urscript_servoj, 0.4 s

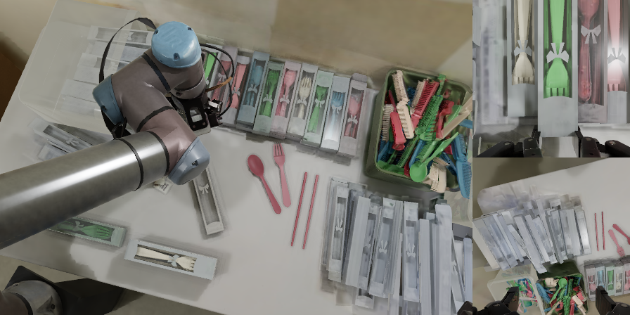R joints 44 -126 111 -93 -71 -40, 371 -373 401, 44 1 -90, 4 100 3, 87. L joints 64 -67 106 -129 -90 142, 569 173 46, 0 0 -100, 22 -98 0, 38. Camera 310 -59 856, 24 11 -96, 42 -91 0
servoj([0.7668, -2.1945, 1.9437, -1.6304, -1.2376, -0.6990]) # right
rq_move(1) # right
servoj([1.1121, -1.1723, 1.8541, -2.2554, -1.5678, 2.4751]) # left
rq_move(145) # left

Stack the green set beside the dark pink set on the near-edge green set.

servoj([1.0781, -1.4117, 1.9354, -2.0994, -1.5683, 2.6308]) # left
rq_move(174) # left
